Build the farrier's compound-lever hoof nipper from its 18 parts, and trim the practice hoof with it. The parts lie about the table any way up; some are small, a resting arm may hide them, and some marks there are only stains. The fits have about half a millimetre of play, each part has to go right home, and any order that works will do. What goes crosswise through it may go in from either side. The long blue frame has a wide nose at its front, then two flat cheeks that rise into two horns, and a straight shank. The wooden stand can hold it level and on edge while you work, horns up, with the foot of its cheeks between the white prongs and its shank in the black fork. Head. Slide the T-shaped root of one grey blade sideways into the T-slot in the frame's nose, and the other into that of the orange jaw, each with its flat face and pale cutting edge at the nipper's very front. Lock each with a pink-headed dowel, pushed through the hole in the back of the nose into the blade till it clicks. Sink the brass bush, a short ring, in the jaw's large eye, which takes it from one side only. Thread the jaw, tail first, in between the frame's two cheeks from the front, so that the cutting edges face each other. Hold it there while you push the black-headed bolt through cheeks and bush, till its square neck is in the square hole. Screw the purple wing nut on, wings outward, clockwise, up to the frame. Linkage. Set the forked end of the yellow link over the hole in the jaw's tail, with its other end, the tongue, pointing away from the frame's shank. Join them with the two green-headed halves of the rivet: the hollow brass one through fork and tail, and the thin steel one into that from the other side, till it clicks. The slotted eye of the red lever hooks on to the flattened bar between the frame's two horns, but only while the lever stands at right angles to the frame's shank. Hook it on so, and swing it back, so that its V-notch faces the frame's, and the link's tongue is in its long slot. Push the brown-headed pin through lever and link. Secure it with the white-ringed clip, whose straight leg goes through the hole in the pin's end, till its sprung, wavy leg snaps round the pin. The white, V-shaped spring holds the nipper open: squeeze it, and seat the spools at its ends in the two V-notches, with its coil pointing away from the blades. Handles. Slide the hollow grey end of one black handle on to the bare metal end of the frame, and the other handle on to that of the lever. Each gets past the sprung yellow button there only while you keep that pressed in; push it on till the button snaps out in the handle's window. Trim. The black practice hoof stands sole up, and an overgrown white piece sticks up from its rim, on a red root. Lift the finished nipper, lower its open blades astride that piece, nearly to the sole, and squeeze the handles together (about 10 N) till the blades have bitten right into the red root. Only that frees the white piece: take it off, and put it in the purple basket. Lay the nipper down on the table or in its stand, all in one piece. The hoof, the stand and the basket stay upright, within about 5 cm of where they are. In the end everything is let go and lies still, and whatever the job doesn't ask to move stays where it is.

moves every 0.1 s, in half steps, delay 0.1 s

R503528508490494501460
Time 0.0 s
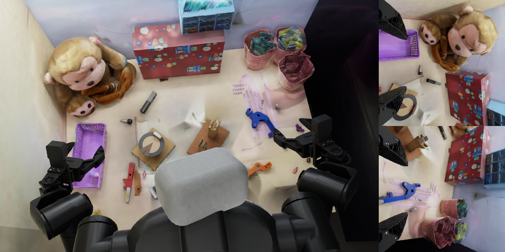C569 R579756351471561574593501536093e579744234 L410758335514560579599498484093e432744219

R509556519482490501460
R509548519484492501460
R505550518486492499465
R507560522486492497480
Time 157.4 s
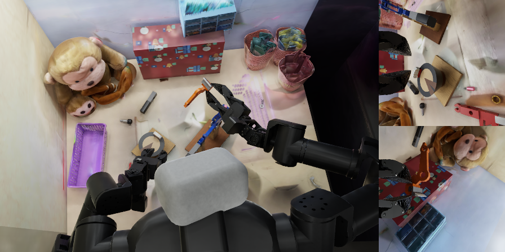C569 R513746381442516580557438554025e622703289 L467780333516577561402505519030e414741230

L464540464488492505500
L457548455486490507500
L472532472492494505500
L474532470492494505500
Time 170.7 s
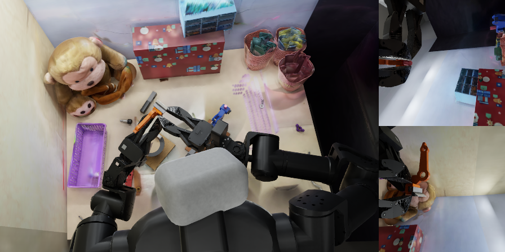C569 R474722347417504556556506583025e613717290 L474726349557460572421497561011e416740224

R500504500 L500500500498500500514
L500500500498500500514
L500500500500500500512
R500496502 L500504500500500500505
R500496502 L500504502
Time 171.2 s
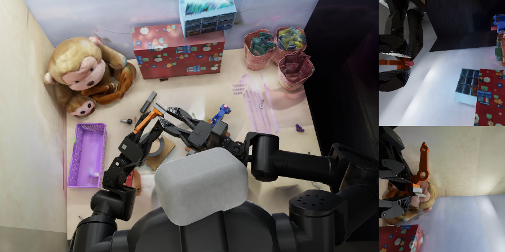C569 R474724346417505556556506583025e613717290 L474726349557460572421497561022e415740224

R500496502 L500504502
R500496502
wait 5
L489510485
L476518470
L468516466493494488500
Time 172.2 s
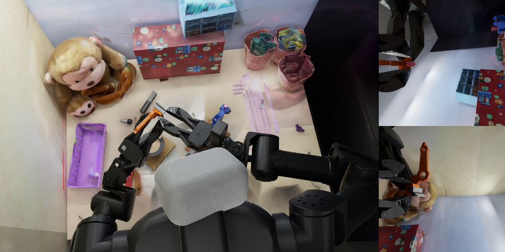C569 R474724346417505556556506583025e613717290 L473726347557459571421497562023e416740222

L468510468488490475500
L472510474486488469500
L473514482484488467500
L469514488482488467500
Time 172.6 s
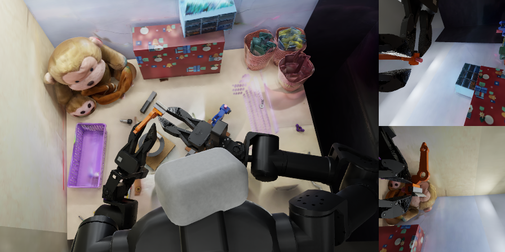C569 R474724347417505556556506583025e613717290 L466729342545457578418516555023e418738215

L465514490482488467500
L458514495482488469500
L456516497482486469500
L456522495482486469500
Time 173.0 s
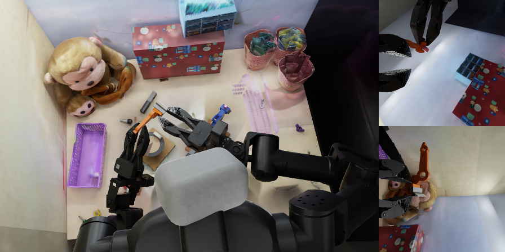C569 R474723347417505556556506583025e613717290 L458732341527459587420542544023e422736208

L460528493482488469500
L466536492480488471500
L469540490478486471500
L471544486478486471500
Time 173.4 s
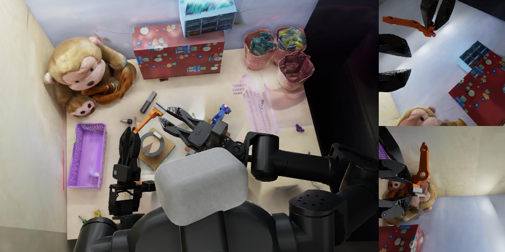C569 R474723347417505556556506583025e613717290 L449738340510468594428563529023e426735203

L471546486480486471500
L471550484478486471500
L471550484478488473500
L473550482476488472500
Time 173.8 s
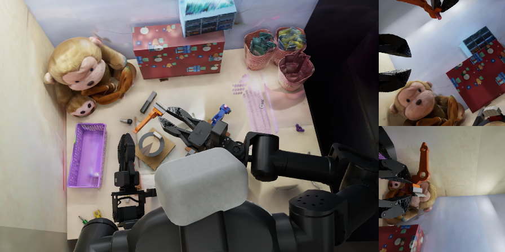C569 R474723347417505556556506583025e613717290 L442748338494482598442581511023e430733198

L473552482476486472500
L475552480476486474500
L475554480476486474500e495490490
L477552480476486474500e488492493
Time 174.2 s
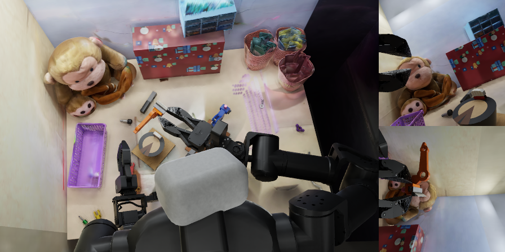C569 R474723347417505556556506583025e613717290 L437760335483503598459591490023e432730194

L483552479475488476500
L483552477475486476500
L482552475473486476500
L484550475474488474500e492494495
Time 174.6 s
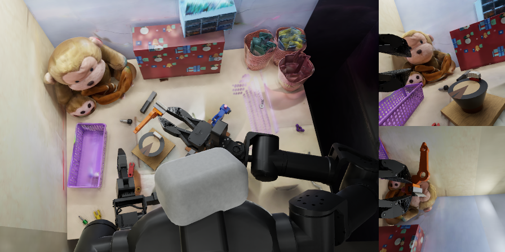C569 R474723347417505556556506583025e613717290 L433772330475525594478593470023e431728193

L484548475475488476500e488496499
L488546475475488478500
L492546473473488476500
L490542473473488476500
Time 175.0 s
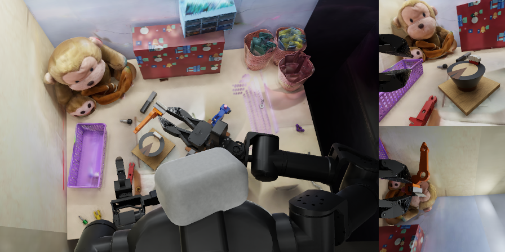C569 R474723347417505556556506583025e613717290 L430784325474547584498587450023e431728192

L492540473473490476500
L496538472473490476500
L496534474475490476500
L498530474475490476500e481506513
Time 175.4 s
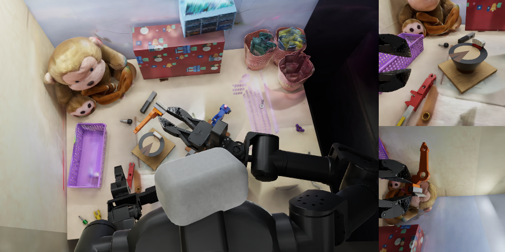C569 R474723347417505556556506583025e613717290 L430794318479568570517573434023e430728193

L498526474473490478500e477508517
L508520474473494476500
L514516473475494476500
L516508471475494476500
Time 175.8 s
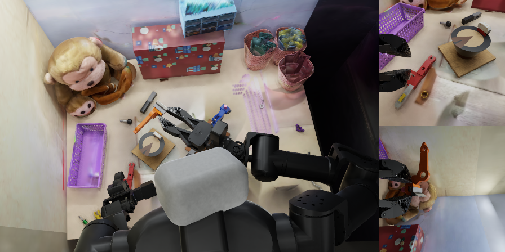C569 R474723347417505556556506583025e613717290 L432800311489584553533554422023e428730195

L522502473479494479500
L513496485487496487500
L513498485487496485500
L513498485485496483500
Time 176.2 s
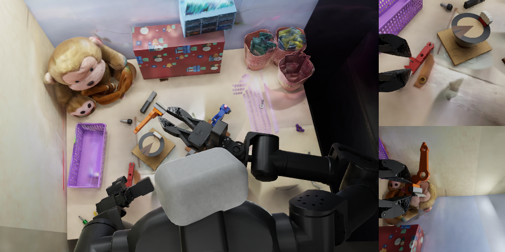C569 R474723347417505556556506583025e613717290 L436802305500592540541536417023e427731197

L507494488487498485500
L502494494493498492500
L500496496491498491500
L505498492489498487500
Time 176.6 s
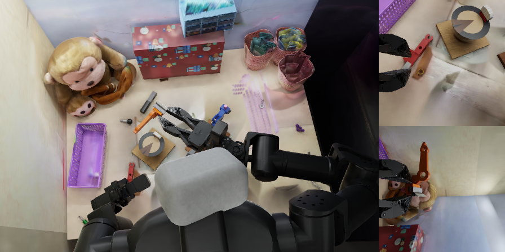C569 R474723347417505556556506583025e613717290 L439802302509595531546524414023e426732200

L498496496489498487500
L499498492489500487500
L496498498494500494500
L494498496489500487500
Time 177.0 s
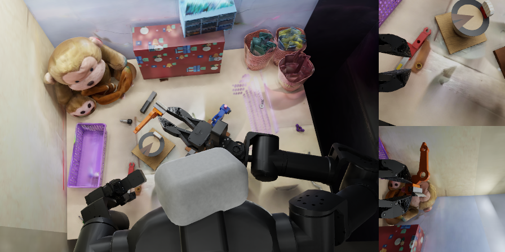C569 R474723347417505556556506583025e613717290 L441801301518595524548513413023e425734203

L499498490479500477500
L488496501487498487500
L488498507
L496500502
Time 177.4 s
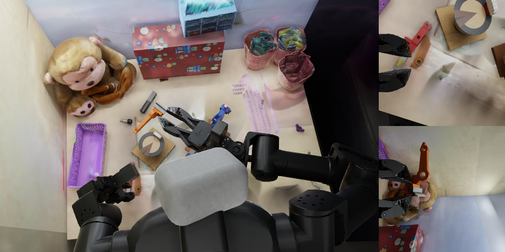C569 R474723347417505556556506583025e613717290 L441801300529595515549499413023e422736207

hold
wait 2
L502516502502504500500
L506532506502506498500
L504524502
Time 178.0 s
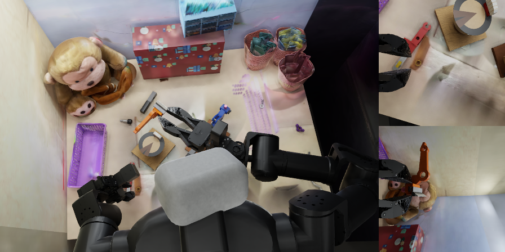C569 R474723347417505556556506583025e613717290 L441803300529594515547500412023e422736207

L504522504500504498500
L507522508502506498500
L506524506
L506514504
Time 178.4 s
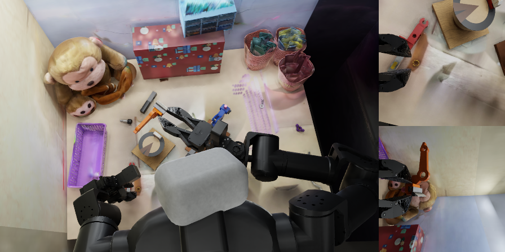C569 R474723347417505556556506583025e613717290 L442808301530594515545500411023e422736208

L506512502
L508512503
L510512503
L510510503
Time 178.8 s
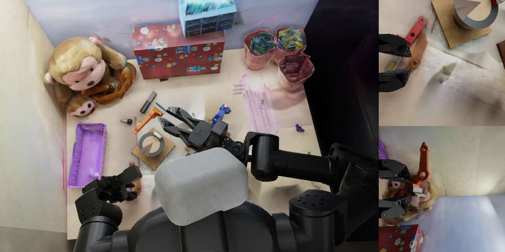C569 R474723347417505556556506583025e613717290 L442811302530594515544500410023e422737209

L508510503
L508510503
L506508502
L506504502
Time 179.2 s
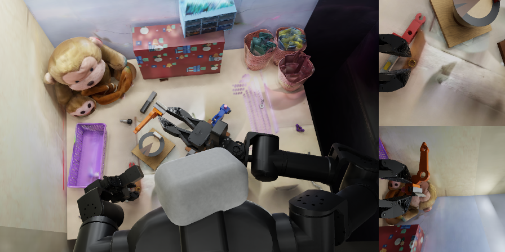C569 R474723347417505556556506583025e613717290 L443813302530594515544500410023e423737209

L504502502
hold
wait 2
L502502500
L504506500502502498500
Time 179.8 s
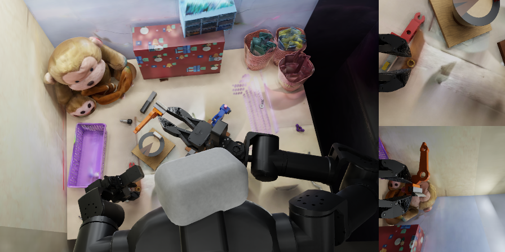C569 R474723347417505556556506583025e613717290 L444813302530594515544500410023e423738209

L504508500
L500510498
L500510500
L502510500
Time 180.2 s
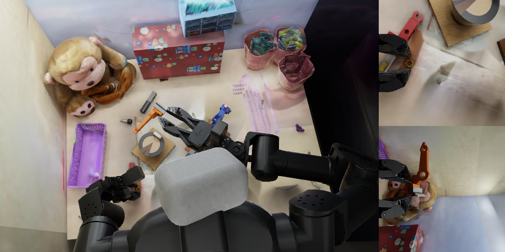C569 R474723347417505556556506583025e613717290 L444815303531594515544500410023e424738209

L502504500
L500500500
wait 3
L500496498
L500492496
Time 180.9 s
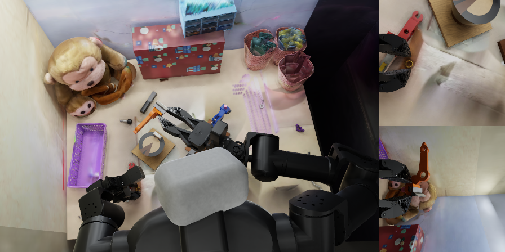C569 R474723347417505556556506583025e613717290 L444815303531594515544500410024e424738210

L498492498500498500476
L498496498500498500476
L498498500500500500484
L498498500500500500485
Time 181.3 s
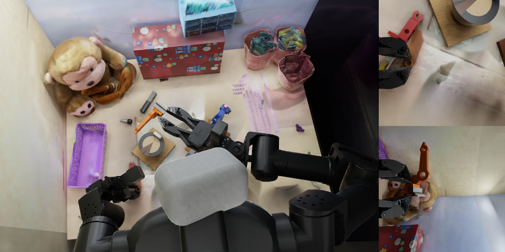C569 R474723347417505556556506583025e613716290 L444814303532594515544500410015e424738209

L498498500500500500485
L500500500500500500485
L500500500
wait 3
R530494502508504503490
R560488506518508505490
R554500503512506503490
R522510499536504476490
R504506500567502450490
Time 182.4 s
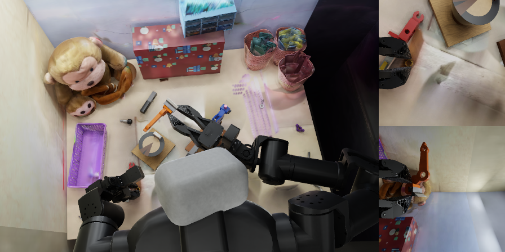C569 R482722347419498559559496581025e618714286 L444814303532594515544500410015e424738209

R500496500578502443490 L500480500
R502492500580502445490e504490506 L500460500
R500494496569502452490e500498502 L503440510502500496490
R502498498559502458490 L511432515505502490490
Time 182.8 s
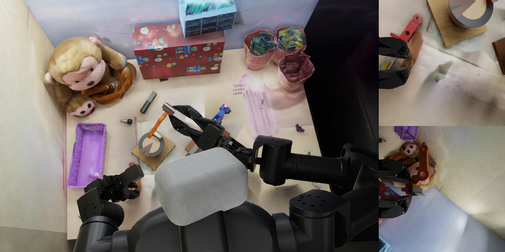C569 R483722348419497559546434559025e618710288 L445809302533593515544499410015e423737209

R498498494550500463490 L511434519505502488490
R498498496552502463490 L520446531505502482490
R498500496555502459490 L533456546506502476490
R496500494548500465490 L531464546505502478490
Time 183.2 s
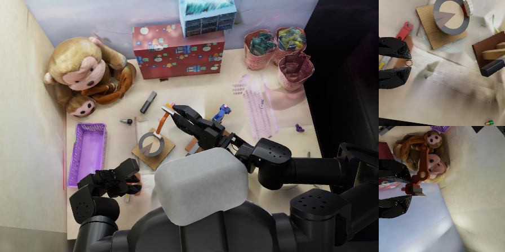C569 R483722348420497559522406525025e618709290 L450797306544589516542495409015e422738212

R526508496533496488490 L533468548505502482490
R556520502522492503490e539470462 L539470551503504482490e485514551
R579534515520494505490 L547468555503504480490e480512559
R573528515519494509490 L539464551501506482490
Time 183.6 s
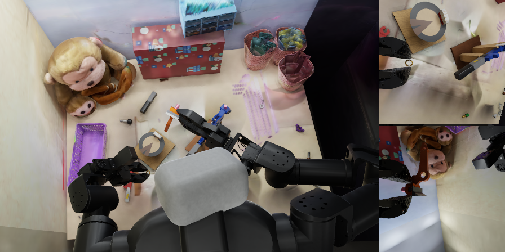C569 R489723346416488554516401503025e622705288 L458790316557580517539492408015e422742221

R565526512519494511490 L541458547501506480490
R561524510519494511490 L539456549501506480490
R556524508519498511490 L541454545501508482490e482502561
R552520507519504511490 L541452545501508484490e474498564
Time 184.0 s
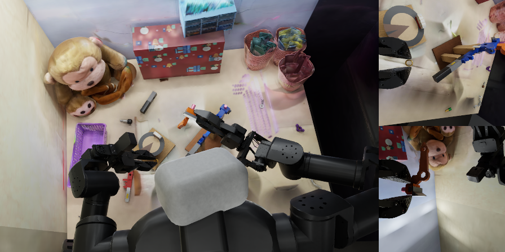C569 R501726348416473546525404489025e625703284 L467782325569571514533487407015e421744232

R546518503519502513490 L535454542499508486490
R540514501517506515490 L537450541499510486490
R538514504515510515490 L537448541499510486490
R532512498515510515490 L539446541499510486490e479486571
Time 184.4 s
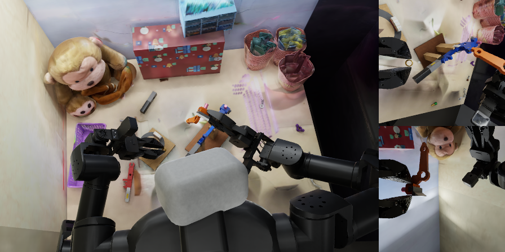C569 R510728349421457544535410475025e623706284 L474772332577564508525483405015e419744245

R530510500513514515490 L538446539497510486490e471478572
R524508500511516515490 L530448536497510492490
R522506497509516515490 L534446536497510492490
R520504499509518515490 L536440534497512490490
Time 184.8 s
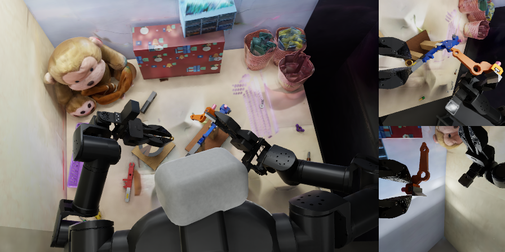C569 R516729349431445547541417463025e620712283 L482761339583556501516478404015e416741259

R518502501507520514490e479540481 L536440532497512490490e487468573
R514502499505522514490e477542476 L536440532497510492490e481462573
R510502499503514508490 L526444532494510498490
L530440530494512496490
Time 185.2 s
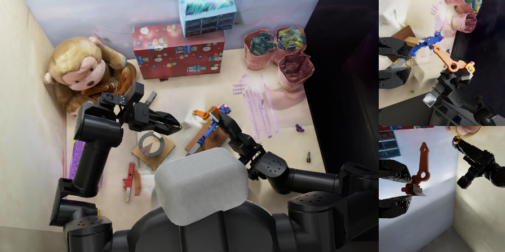C569 R519729349443437553543423454025e616719281 L489749345586550492507474404015e415735273

R504498502 L534438530494512494490
L533436524492510495490e497448570
L529432520490510497490e492440568
L517440519492510501490
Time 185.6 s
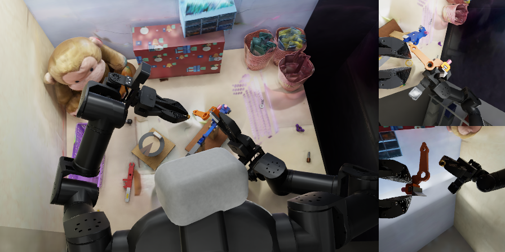C569 R519729349444436553544423453025e616720280 L496736349587545482497468405015e417728286

L513462511496506500490
L526486504496504500490
L534502496e501482516
L538502494496504500490e497480516
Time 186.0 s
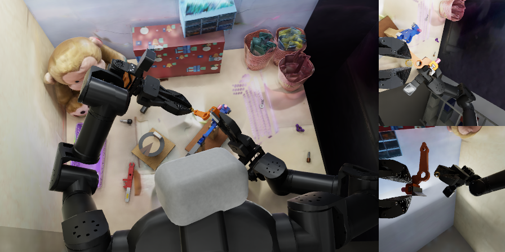C569 R519729349444436553544423453025e616720280 L500729351587544477493465407015e418722294

L522506499
L520504501
Re501506490 L518502499498502502490
Re501506488 L514502499
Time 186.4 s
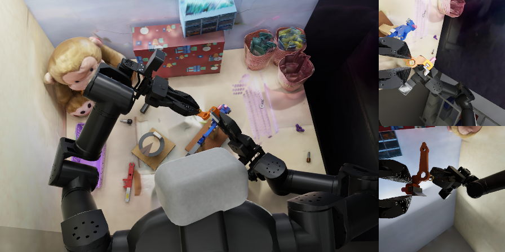C569 R519729349444436553543423453025e616720280 L505729350586544475492463407015e418720296

R500504500 L510504499
R496502498 L508508497e490492501
L508510497e488492499
L504510498
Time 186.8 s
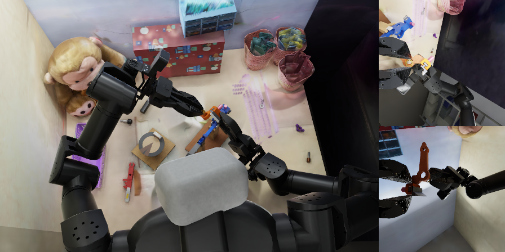C569 R519729349444436553543423453025e616720279 L508730350586544474491462408015e419719297

L504508498
L502504498
hold
hold
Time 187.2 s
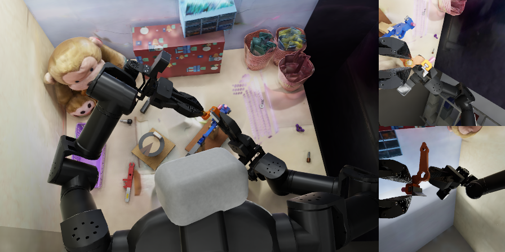C569 R519729349444436553543423453025e616720279 L508731350586544474492462408015e418719297

hold
L504506498498500500490
L506510498
L506510498496502500490
L504506498
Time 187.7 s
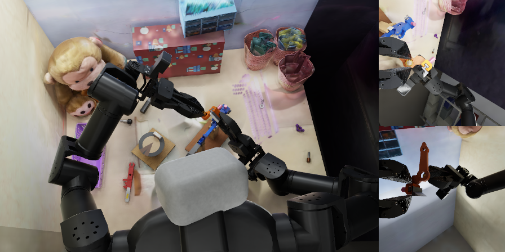C569 R519729349444436553543423453025e616720279 L509732349586544474492462408015e418719297

hold
hold
hold
L500498502501496490490
L500498502501492482490
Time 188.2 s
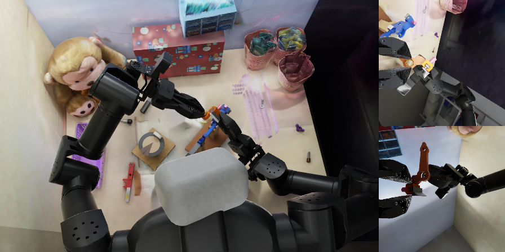C569 R519729349444436553543423453025e616720279 L509733349586543473491461408015e419720296

L498500502499488478490
L498496500497488478490
L498496500497488478490
L498498502499488478490
